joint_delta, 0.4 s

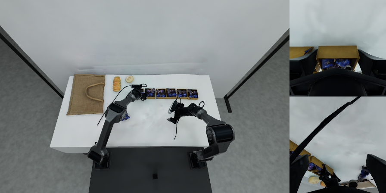R joints 4 94 -43 46 33 -89, 293 -166 136, 25 43 -86, -87 49 0, 99. L joints -29 144 -102 24 32 -44, 498 82 22, 43 0 -90, 3 100 1, 85. Camera -116 29 1141, 48 0 -88, 0 -100 0

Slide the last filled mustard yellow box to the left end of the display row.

R500500500500500500501 L496496508506498491504
